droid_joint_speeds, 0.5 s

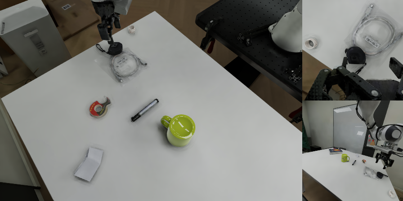R joints -23 48 -22 -83 21 122 4, 537 -443 123, -4 9 -99, 81 59 2, 83. Camera 811 75 691, -30 -34 -89, -75 66 0

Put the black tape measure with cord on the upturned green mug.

[-0.04, 0.07, 0.01, -0.02, 0.01, 0.18, -0.10, 0.05]
